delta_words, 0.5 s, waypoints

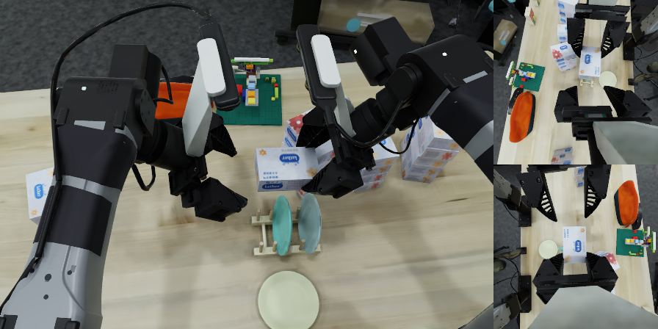R 88 543 299, -62 78 -9, -10 3 99, 55. L -15 526 282, 67 74 12, 19 -2 -98, 80. Camera 768, 0 87 49, 100 0 0

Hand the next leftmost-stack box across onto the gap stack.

R right 54 up 4 away 22 tipaway 1 cw 26 tipright 1 close 13 L left 151 down 22 near 28 tipaway 2 ccw 34 tipright 2 open 1
